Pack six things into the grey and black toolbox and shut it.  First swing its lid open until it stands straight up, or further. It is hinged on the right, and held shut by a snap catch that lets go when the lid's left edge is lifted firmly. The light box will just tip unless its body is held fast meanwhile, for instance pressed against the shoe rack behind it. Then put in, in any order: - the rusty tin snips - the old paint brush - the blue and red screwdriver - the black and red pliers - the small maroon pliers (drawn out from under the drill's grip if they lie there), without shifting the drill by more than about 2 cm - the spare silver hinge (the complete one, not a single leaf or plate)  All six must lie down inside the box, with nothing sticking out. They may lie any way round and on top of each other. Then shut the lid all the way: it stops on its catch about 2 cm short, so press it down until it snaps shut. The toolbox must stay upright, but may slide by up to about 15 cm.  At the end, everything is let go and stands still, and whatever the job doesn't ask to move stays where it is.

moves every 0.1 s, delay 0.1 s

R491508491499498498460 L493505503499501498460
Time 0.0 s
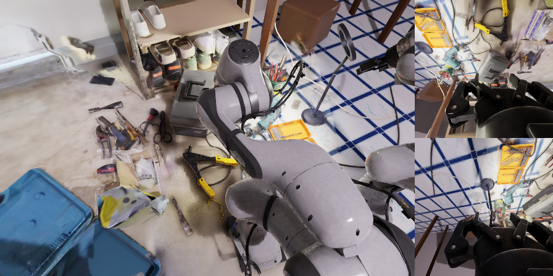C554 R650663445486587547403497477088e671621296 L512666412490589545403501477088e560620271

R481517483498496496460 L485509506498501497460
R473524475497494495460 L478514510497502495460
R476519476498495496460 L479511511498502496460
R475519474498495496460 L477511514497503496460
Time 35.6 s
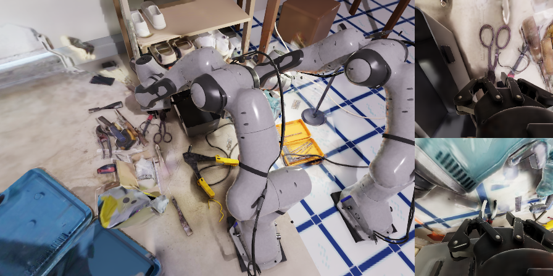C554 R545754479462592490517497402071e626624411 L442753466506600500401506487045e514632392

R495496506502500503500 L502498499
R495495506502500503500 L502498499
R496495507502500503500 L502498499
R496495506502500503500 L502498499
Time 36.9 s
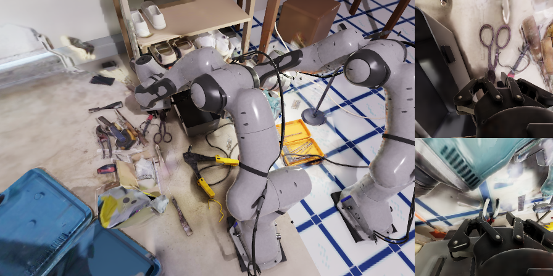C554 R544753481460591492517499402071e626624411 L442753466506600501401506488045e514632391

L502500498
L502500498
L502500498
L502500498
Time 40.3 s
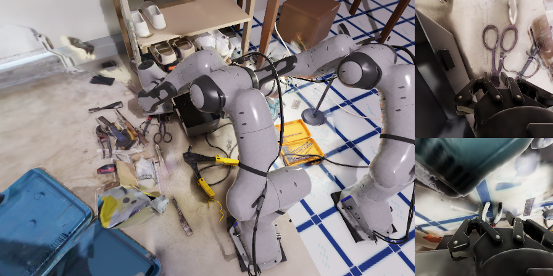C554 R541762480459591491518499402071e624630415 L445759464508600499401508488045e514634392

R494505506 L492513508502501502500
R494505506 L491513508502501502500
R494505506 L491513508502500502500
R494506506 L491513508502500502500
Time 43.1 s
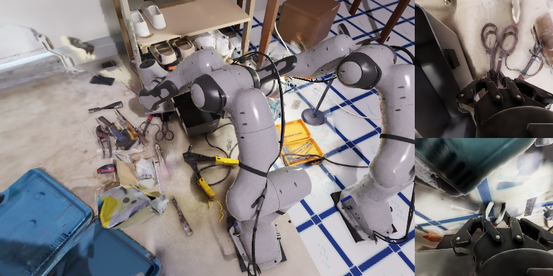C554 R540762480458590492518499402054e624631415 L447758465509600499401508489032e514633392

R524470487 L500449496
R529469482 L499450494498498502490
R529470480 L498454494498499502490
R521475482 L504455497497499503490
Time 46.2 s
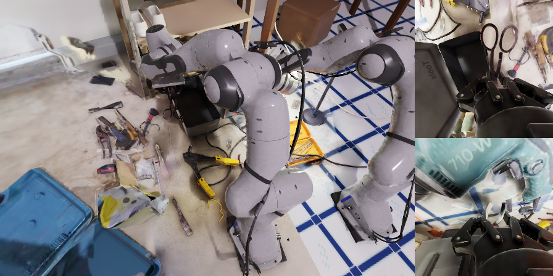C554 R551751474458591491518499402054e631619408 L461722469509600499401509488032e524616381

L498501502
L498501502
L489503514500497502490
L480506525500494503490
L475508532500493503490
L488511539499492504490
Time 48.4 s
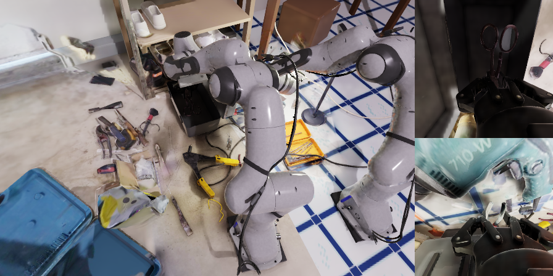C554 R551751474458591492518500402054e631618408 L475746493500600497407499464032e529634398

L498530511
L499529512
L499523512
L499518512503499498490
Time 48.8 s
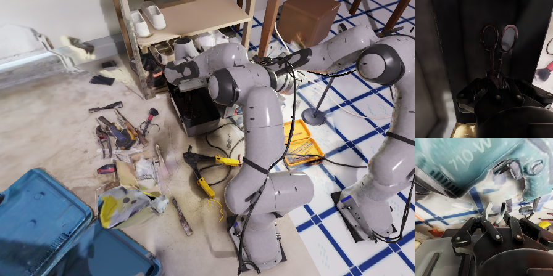C554 R551751474458591492518500402054e631618408 L474753492499600496407498464032e528637399

L499513512503499498514
L499511512503499498514
R512497494499504499490 L500509512503499498514
R525493487499508499490 L500509512503499498513
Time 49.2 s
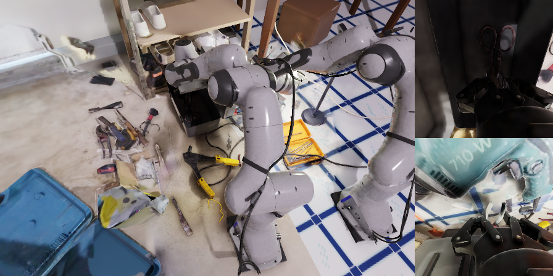C554 R551751474458591492518499402054e632618408 L474754492499600497407498464036e528638400

R537489481499511499490 L501509511502499498505
R535488481499510498490 L501510511502499498500
R535482475500510498490 L502495510
R532478470500511498490 L502481509
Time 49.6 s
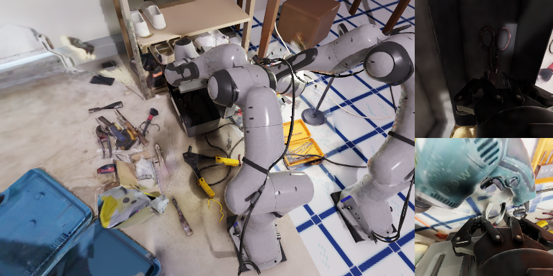C554 R559750471458591495508498400054e635614404 L474754493499600497407498464045e528638400

R532475465500513498490 L503468507
R526478469500511498490 L504470504
R514476467499511497490 L503464500
R502475465499513498490 L501462497
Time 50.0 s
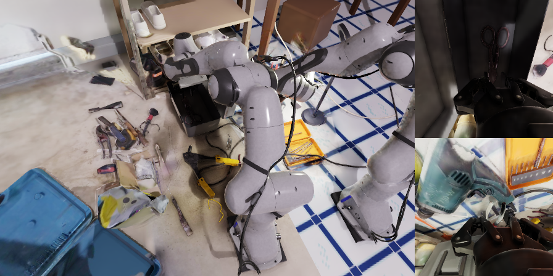C554 R566746464458591499499498400054e638607397 L474747495500600499407499463045e528636399

R492473462499514498490 L500459495
R491478469499512498490 L500469495
R484479469499513498490 L494475491499504500500
R479479470499515498490 L488480487499507500500
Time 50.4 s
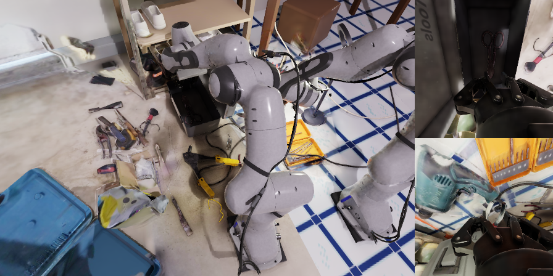C554 R565740453460592502488497401054e638602386 L474733495501600500407501463045e528630395

R473478469499518498490 L483482482499511499500
R477482475500514498490 L486488483499510499500
R475482475500513498490 L481493479499512498500
R473482475500513498490 L477498476499515498500
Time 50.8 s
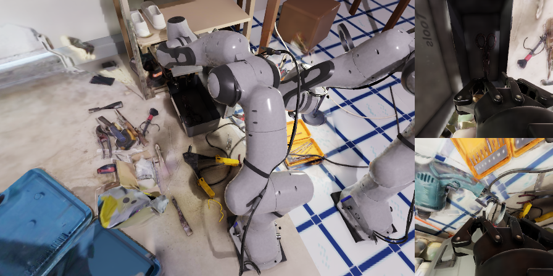C554 R559735446462592506475496403054e638600379 L470727493500600500405500468045e527627393

R469481474499515498490 L473501473499518498500
R474484479499512499490 L478502477499515498500
R471484480500513499490 L477503475500516498500
R469484482500515498490 L477503474500517498500
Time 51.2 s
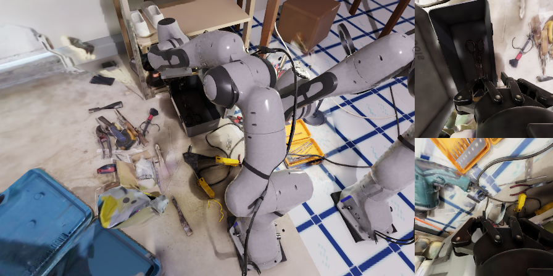C554 R550731437465593509465496407054e637598374 L461725486500600499402500479045e524625390

R464484482500517498490 L474503472501519498500
R468486485499514499490 L479503477501516498500
R463486490499514499490 L479504477501516498512
R459486496499515499490 L479505476502518499512
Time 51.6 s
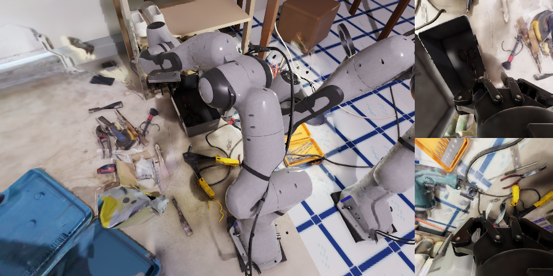C554 R541727430468594514452497412054e636598372 L452725477501600499400501494047e520623387

R453487498499517498490 L476506473502519499509
R460492500498514497490 L481506478502516499500
R457497506498514497490 L481505475502516499500
R454501513498514496490 L481505474502517499500
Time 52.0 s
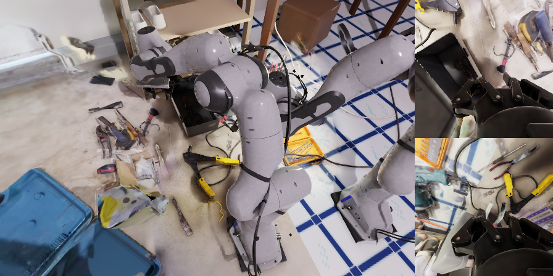C554 R530722426469593518441496419054e633599372 L445725470502600499400502509057e517621384

R449502518499515496490 L479506471502519499500
R456504518499513496490 L483506476502516500500
R455506522499513496490 L482506474502516500500
R454507527499515495490 L482506473502517500500
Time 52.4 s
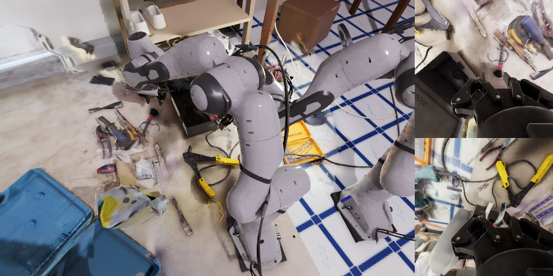C554 R519721427472594519432494427054e627602375 L438726461502600499403503522057e515619380

R451507532500516495490 L480507469502519499500
R457506529501514495490 L483506474502516499500
R459508533501514496490 L482506472502516499500
R460509537501514495490 L481506471502517500500
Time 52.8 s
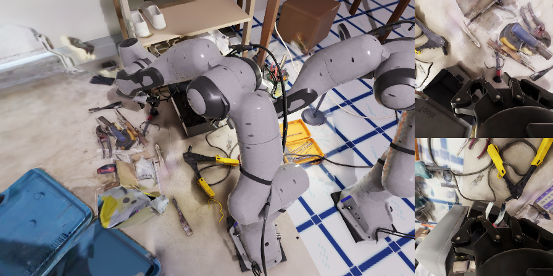C554 R508721432476595520424494436054e619607379 L432726452503600499407503536057e512618377

R459509543501516495490 L479507468502519500500
R465508538502513495490 L482506474502516500500
R468511542502513495490 L481506473502516500500
R472513546502514495490 L480506472502517500500
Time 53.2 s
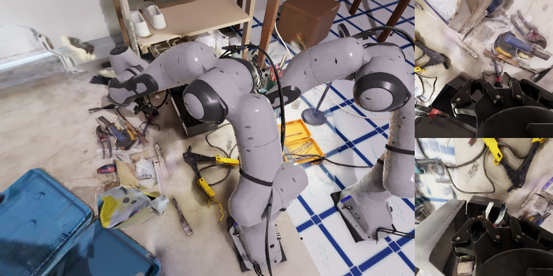C554 R499722440480596521417494445054e611614383 L426727443504600499413504549057e510616373

R473513552502516495490 L478507469502518500500
R477512545502514496490 L482506475502515500500
R478519541502512496490 L480506472502516500500
R480527537501511496490 L478507470502518500500
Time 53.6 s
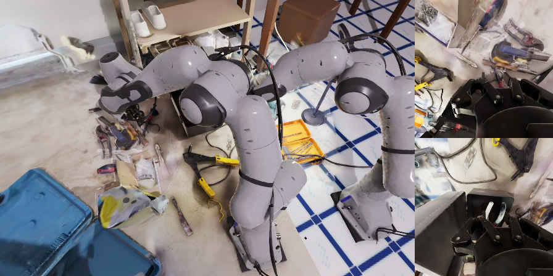C554 R494724452484596523411496455054e604622388 L420728434504600499420504560057e507616370

R481532536501511496490 L476507467502520500500
R484538530501508496490 L473507463502521500500
R486543523502506497490 L472507462502521500500
R489544517502505497490 L472507462502521500500
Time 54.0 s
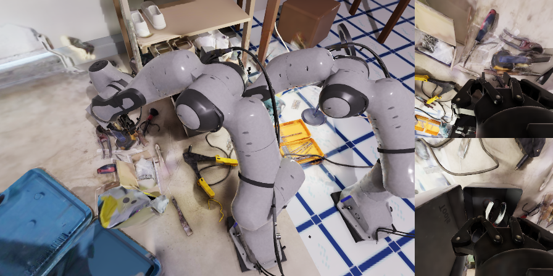C554 R490731460486596523408496460054e599631392 L413729424505600499431504573057e504615367

R491540513502504497490 L472508463502521500500
R491535512503503498490 L472508463501521500500
R491531511503503499490 L472509464501521500500
R492527510503503499490 L471510464501522500500
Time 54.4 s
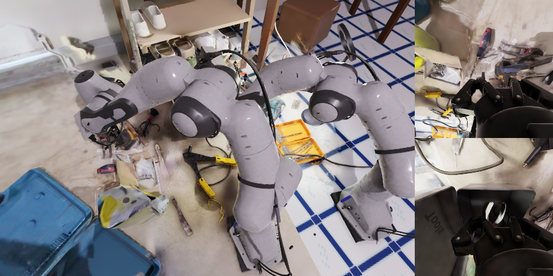C554 R489742461488597522408498462054e595639394 L405729411505600500446503584057e501615362

R493524509504503499490 L470512464501522499500
R493521509504503499490 L470513467501521499500
R493516509504502499490 L470519468501521499500
R494511508504502499490 L470525469501521499500
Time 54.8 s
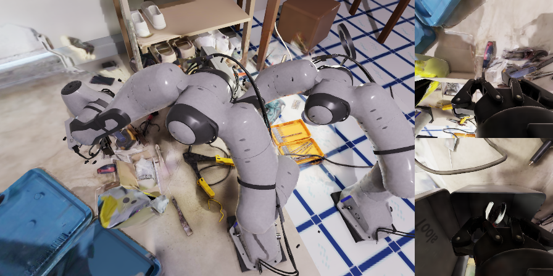C554 R489748462488597522407498462054e594642395 L399730399505600500463502593057e497616358

R494508508504502499490 L475524479501517499500
R495506508504502499514 L482535489500512500500
R495506508504502499512 L489545498500507500500
R496507508504502499512 L494554503500505501500
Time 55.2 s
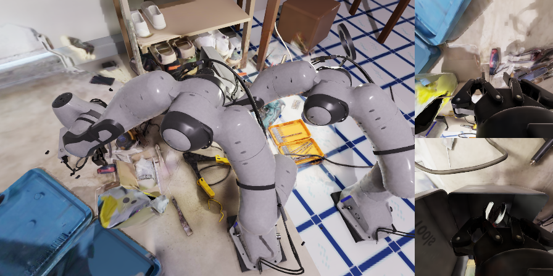C554 R489749462488597522408497462054e593643395 L395734391507600499474502597057e494618356

R496508507504502499506 L495546504500504501500
R497508507503502498500 L494533502501504501500e484515498
R498507506503502498500 L493519501501503501500e488510494
R500493504503502498500 L492509500
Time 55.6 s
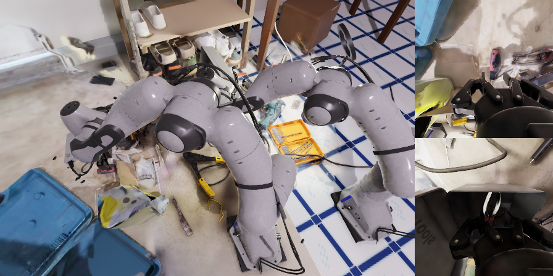C554 R488749462487597522408497462066e593643395 L395745392507600498477503597057e490622358

R502479501503502498500 L492506499
R504465497503502498500 L493506500
R506469496503502497500 L494505501
R514467490502503496500 L494505501
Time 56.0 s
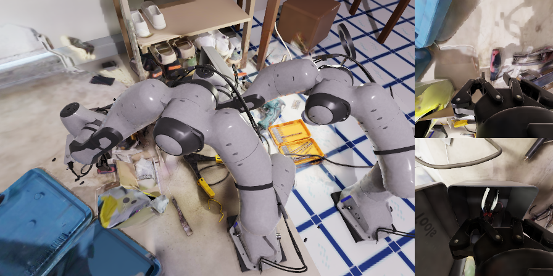C554 R486742463485596524408495462066e594641394 L395746392507600499478503598057e489623357

R520467484501503495500 L494505500
R525465481500503494500 L495505500e493504494
R524474484500503494500 L495505500e493504493
R530482476497506494500 L495505500
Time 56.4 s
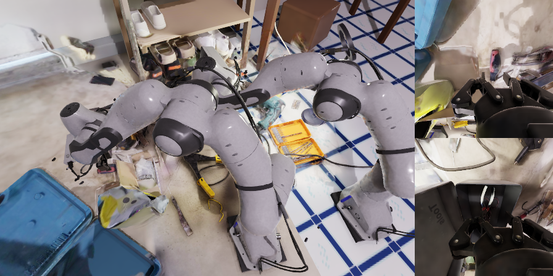C554 R487731460485596525408495461066e597634392 L395746392506600499479502598057e489623356

R535490468495508494500 L495505500
R540494460493509494500 L495505500
R534497467494507495500 L495504501
R536498465494507495500 L496504501
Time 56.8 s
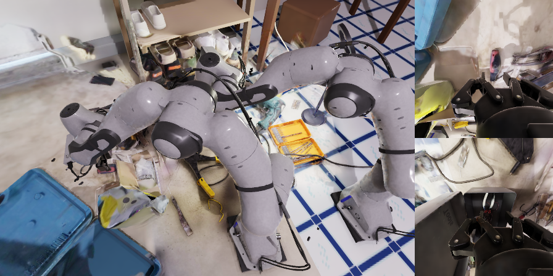C554 R491726454487597522407495464066e601627389 L394746392506600499479502598057e488623355

R539499463494508495500 L496505500
R542501458493509494500 L497505500
R536501465494508495500 L497505500
R537501465494508495500 L497505500
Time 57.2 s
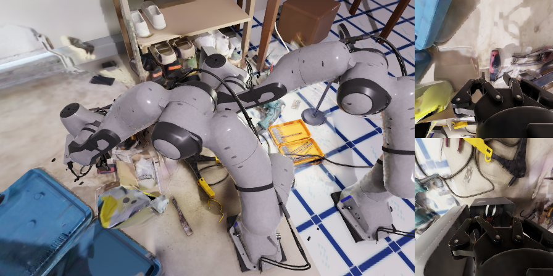C554 R499725444489598515405494469066e606619385 L394746392506600499479502598057e488623354

R539501463493508495500 L497505500e494504495
R542502460492509495500 L497505500e494504495
R535501468494508495500 L497504500
R537502468494508495461 L497503500
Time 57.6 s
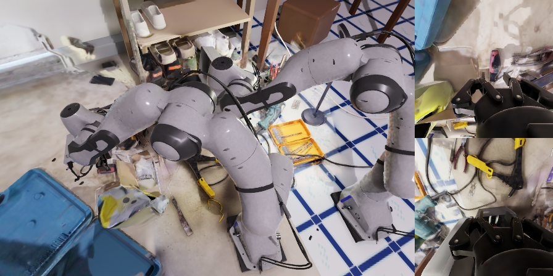C554 R507725434491599509403494475066e611614382 L394747392506600499479502598057e487623354

R539504467494508495461 L497503500
R543506462493509495465 L497502501
R536505470495507496475 L498502501
R537506471495507496485 L498501501
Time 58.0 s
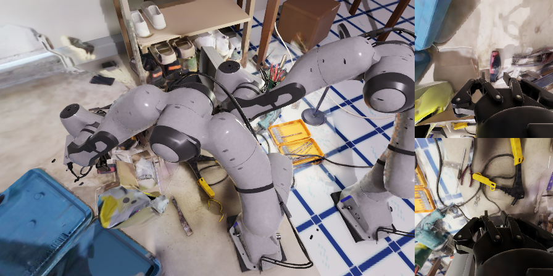C554 R513726426494600504402494479043e615609379 L394747392506600499479502598057e487623353

R537508471494508497494
R540512469493509497500
R532510477495507498500
R531514477496507498500
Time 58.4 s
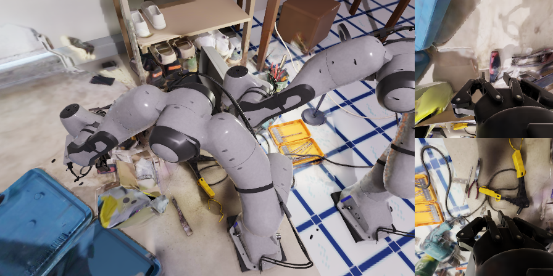C554 R524729416496600496401496485028e620605376 L393747392506600499479502598057e487624353

R531517475495508498500
R533522470494509498500
R526517477495508498500 Le498500495
R524521478495508498500 Le498500495
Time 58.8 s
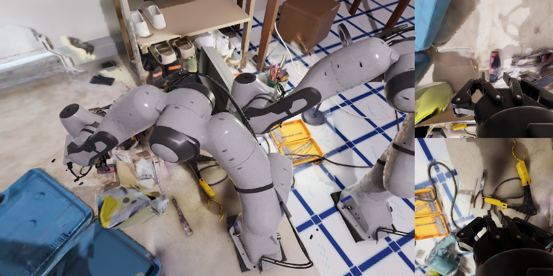C554 R531734408497599490401496490028e623604374 L393747392505600499479502598057e486624353

R521524477495508498500
R521528475494508498500
R517525480496507498500
R514524483496506498500
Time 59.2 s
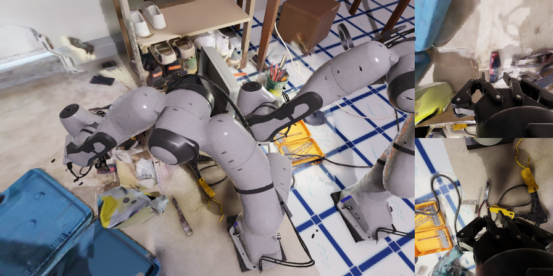C554 R537740401498599485400497495028e624603373 L393747392505600499479502598057e486624352

R510522486496506498500
R508522488496505498500
R506521490497505498500
R504520492497504499500
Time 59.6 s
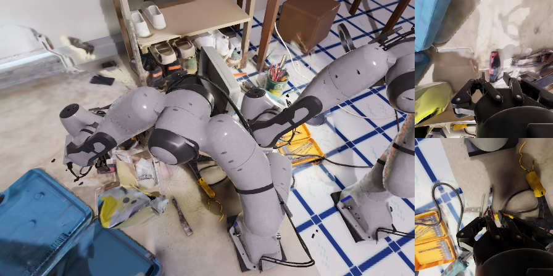C554 R541745396498598481400498499028e623603373 L393747392505600499479502598057e486624352

R503517493498503499500
R502516495498503499500
R502514495498502499500
R502514495498502499500
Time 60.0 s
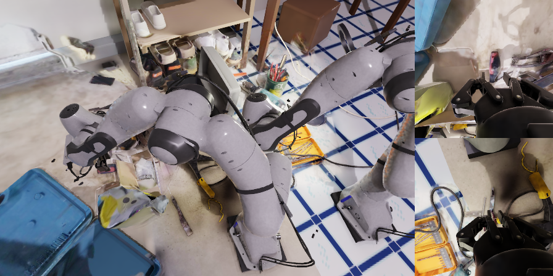C554 R542749393498598479400498502028e622604374 L393747392505600499479502598057e486624352

R502514495498502499500
R501512497
R500510499
R500508501
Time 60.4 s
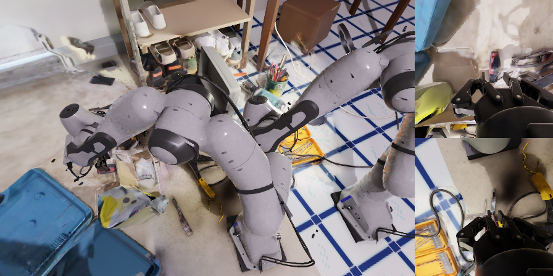C554 R543751392498598478400498503028e621605375 L393747392505600499479502598057e486624352

R499507501
R499506501
R498505501
R498504500
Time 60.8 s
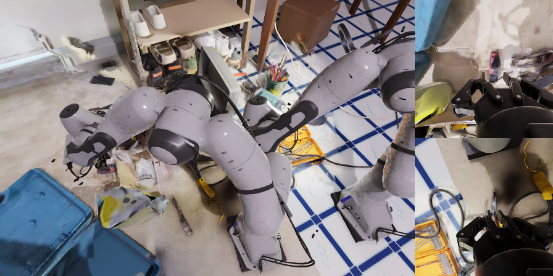C554 R543752392498598478400499504028e621605375 L393747392505600499479502598057e486624352

R498503500
R498503501
R498503501
R498503501
R498503501
R498503501
R498503501
R498503501
R497502501
R497501501
